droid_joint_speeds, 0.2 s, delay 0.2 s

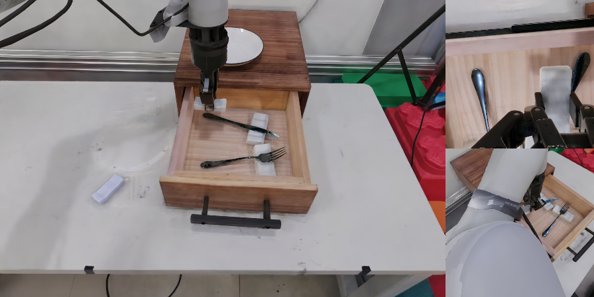R joints -134 -81 328 -53 -48 -95 -218, 602 32 139, 1 -1 -100, 95 31 1, 32. Camera 113 -214 622, 59 25 -77, 41 -91 1

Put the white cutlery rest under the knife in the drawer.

[-0.04, 0.03, -0.02, -0.13, -0.03, 0.12, 0.07, 1.00]
